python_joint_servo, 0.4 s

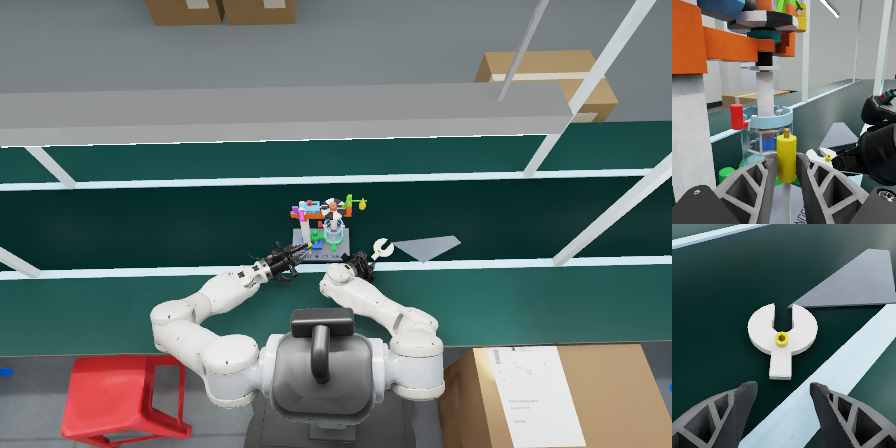R joints -61 -75 27 -77 69 -12 -88, 468 -155 35, 58 -54 -61, -68 -73 0, 40. L joints 42 -39 1 -77 -64 -36 -23, 473 71 154, 50 -87 -6, -87 -50 0, 12. Camera -152 -30 1395, 50 0 -86, -2 -100 -1
right.servo_j([-1.070, -1.311, 0.465, -1.337, 1.211, -0.204, -1.543])
right.gripper.move(0.040)
left.servo_j([0.740, -0.678, 0.026, -1.352, -1.125, -0.630, -0.397])
left.gripper.move(0.012)

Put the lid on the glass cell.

right.servo_j([-1.040, -1.360, 0.482, -1.145, 1.219, -0.247, -1.427])
left.gripper.move(0.000)
